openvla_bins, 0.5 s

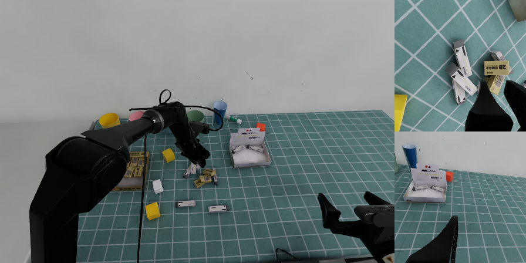R 360 162 429, 7 -47 88, 99 -8 -12, 100. L 7 107 624, 37 72 58, 70 19 -68, 29. Camera 603, 1 -66 -75

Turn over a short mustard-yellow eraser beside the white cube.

128 128 128 128 128 128 255 140 128 129 128 128 128 71
